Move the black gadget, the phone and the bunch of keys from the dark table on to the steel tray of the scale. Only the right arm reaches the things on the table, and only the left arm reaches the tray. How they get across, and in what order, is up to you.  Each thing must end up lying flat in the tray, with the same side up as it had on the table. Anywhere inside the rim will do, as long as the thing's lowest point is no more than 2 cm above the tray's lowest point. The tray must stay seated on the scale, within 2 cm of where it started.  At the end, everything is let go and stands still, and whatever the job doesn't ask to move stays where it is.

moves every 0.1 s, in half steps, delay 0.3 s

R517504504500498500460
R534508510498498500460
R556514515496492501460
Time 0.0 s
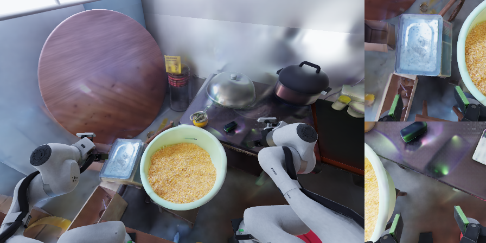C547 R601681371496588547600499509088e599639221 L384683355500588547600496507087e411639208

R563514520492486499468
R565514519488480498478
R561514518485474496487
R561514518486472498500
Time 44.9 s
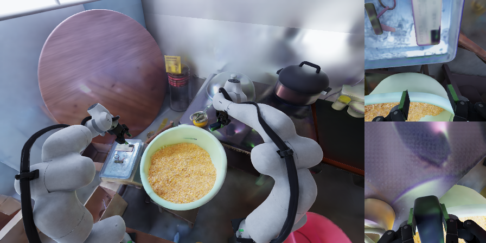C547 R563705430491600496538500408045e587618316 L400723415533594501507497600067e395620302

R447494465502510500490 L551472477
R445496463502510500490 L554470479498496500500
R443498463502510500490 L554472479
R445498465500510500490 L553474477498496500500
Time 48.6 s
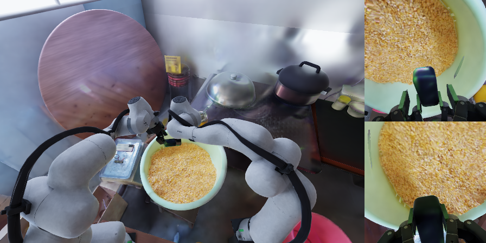C547 R489704395491600499507500400045e573617308 L471696394534594502495500600067e412613280

L507528495
L510524497500498498500
L510518499
L510516501
L506510501
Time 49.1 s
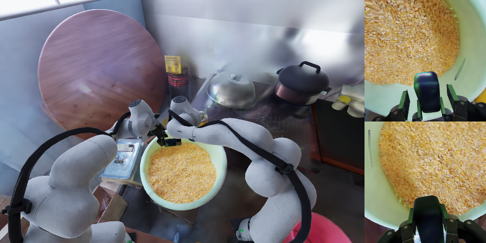C547 R489704395492600499507500400045e573617308 L472700393534594503493500600067e412613280

L504506499
L500502498500498500460
L500502498500498500460
L500500498500500500460
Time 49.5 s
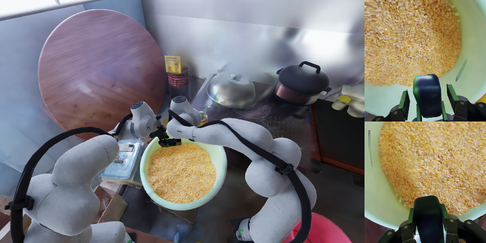C547 R489704395492600499507500400045e573617308 L474703393534594502492500600067e412613281

L500500498500500500460
L500498498502500500460
L500498498502500500460
R500500500500502500523 L500498500500500500460
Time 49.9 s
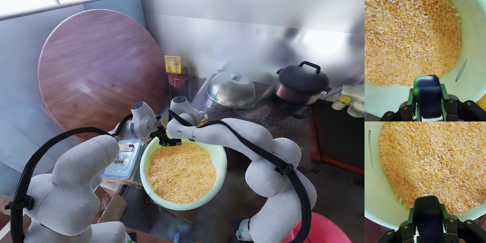C547 R489704395492600500507500400045e573617308 L474703393534594503492500600045e412613281

R500500500500502500523
R508498501500502500523 L484500498
R514496500500500500515 L463500497
R528490500500500500506 L443502494
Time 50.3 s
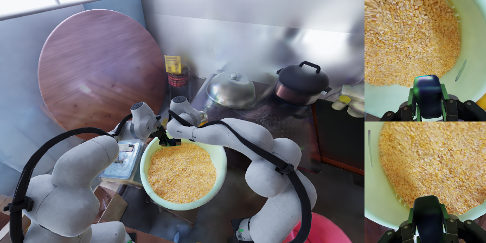C547 R489704395492600500506500400049e573617307 L474703393534594503492500600045e412613280

R532486500 L434504491
R536482499 L434508489
R534480499 L434508489500502500490
R534478501 L436510490
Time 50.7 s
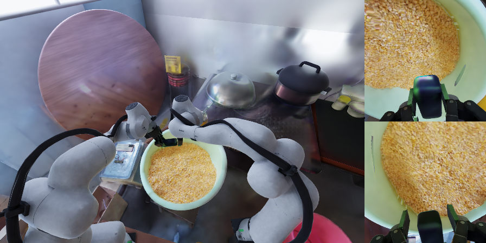C547 R493702396492600500506500400068e575616306 L465703393534594503491500600045e411613278

R532476500 L436510490502504498490
R530476500 L436514488
R528478500 L436514486500504498490
R520484499 L436516488500506500490
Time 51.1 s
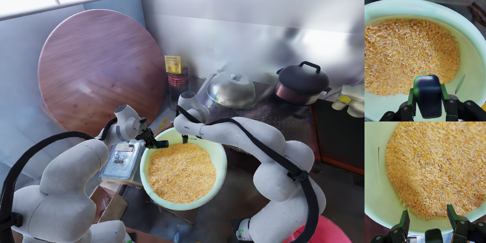C547 R500697396492600500506500400068e579615303 L451706391534594503493500600045e410612275

R512492498 L434516491502506498490
R506496499 L436518488
R504498499 L438518488502504498490
L438518490
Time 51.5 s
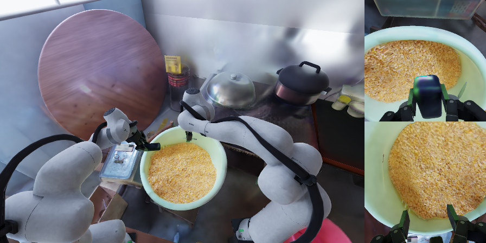C547 R505693396492600500506500400068e581614300 L437709389535594502496499600045e409612273

L438520490500504500490
L438522488500506500490
L438524490
L436524490500504498490
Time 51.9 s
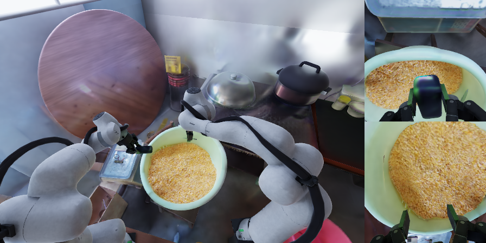C547 R506692396492600500506500400068e582613300 L424713387536593503499498600045e408612272

L438526490502506498490
L438526490
L440526492500504500490
L438528492500506500490
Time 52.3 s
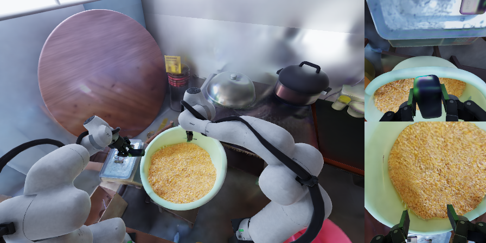C547 R506692396492600500506500400068e582613300 L410719385537593502503497600045e406612274

L441530494
L439530494500504500490
L441532494502506500490
L440534492502506498490
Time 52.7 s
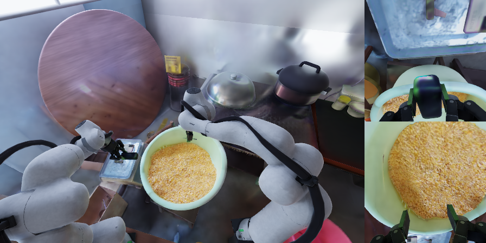C547 R506692396492600500506500400068e582613300 L398725383537593501506497600045e403612277

L440534492
L445532493500504500490
L447534495500506500490
L447538493
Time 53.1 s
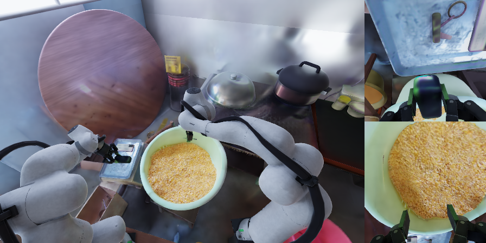C547 R506692396492600500506500400068e582613300 L385732381538592501509495599045e399613282

L447538495
L469522498
L480518499
L477520497500502500490
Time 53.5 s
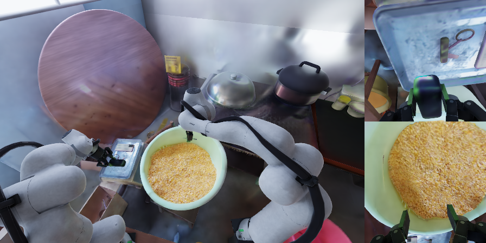C547 R506692396492600500506500400068e582613300 L374739379539592500511495599045e394615288

L473524496
L480520499
L488512502
L490512499
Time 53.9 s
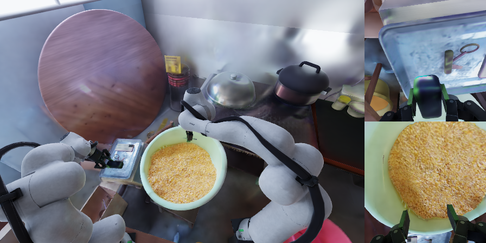C547 R506692396492600500506500400068e582613300 L369744379539592500512495599045e392616292

L490510499
L492510501
L492510501
L490512499
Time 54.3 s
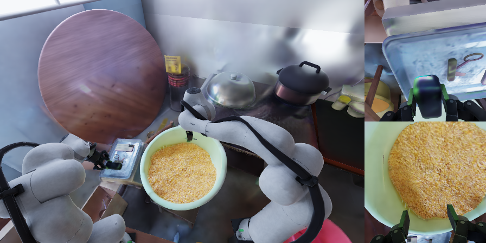C547 R506692396492600500506500400068e582613300 L366747378539592499512495599045e390617294

L492510499
L496504501
hold
hold
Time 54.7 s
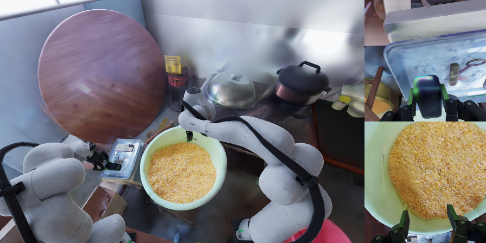C547 R506692396492600500506500400068e582613300 L365750378539592499513495599045e389618295

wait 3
L500512500
L500526498
L500532500
L500530500
L500524500
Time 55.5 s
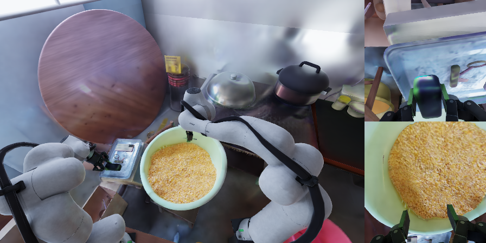C547 R506692396492600500506500400068e582613300 L364751378539592499512495599045e389618296

L500524500
L500514500500500500514
L500504502500500500514
L500496502502500500514
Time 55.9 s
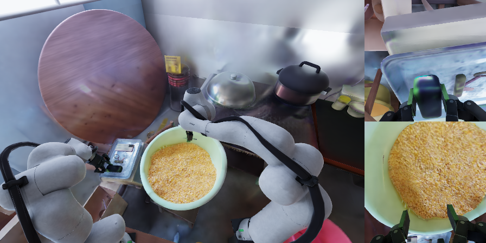C547 R506692396492600500506500400068e582613300 L364757378539592499512496599045e387620300

L502498498500500500508
L501498496
hold
L500484498
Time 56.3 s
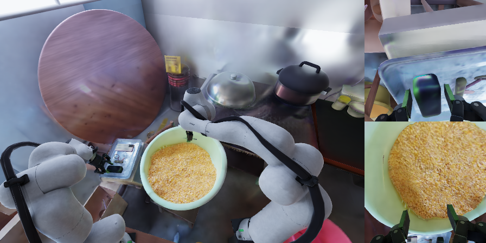C547 R506692396492600500506500400068e582613300 L364758378539592500512495599059e387621301

L500470498
L500440498
L499422496
L499412496
L499412496
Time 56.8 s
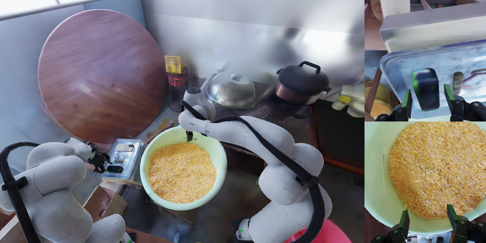C547 R506692396492600500506500400068e582613300 L364754378539592500512495599059e388619298

L499436496
L499456496
L499484496
L498496498
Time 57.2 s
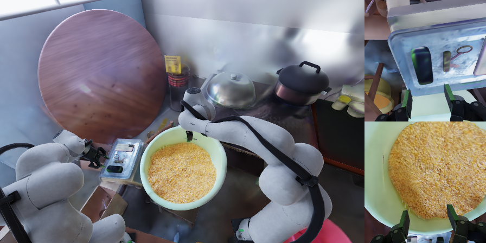C547 R506692396492600500506500400068e582613300 L365736378539592500512495599059e392615289

hold
hold
hold
hold
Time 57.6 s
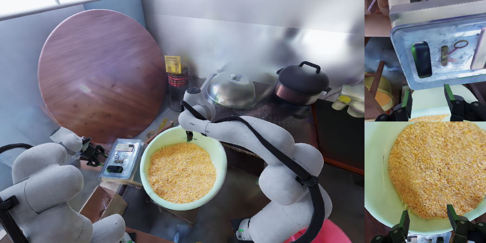C547 R506692396492600500506500400068e582613300 L364732378539592500512495599059e393615287

hold
hold
hold
hold
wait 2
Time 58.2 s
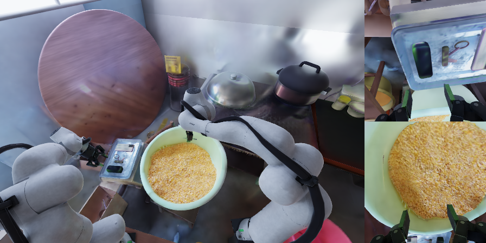C547 R506692396492600500506500400068e582613300 L364732378539592499512495599059e393615287

hold
hold
hold
hold
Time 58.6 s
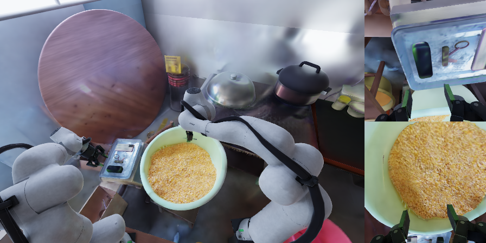C547 R506692396492600500506500400068e582613300 L364732378539592499512495599059e393615287

done
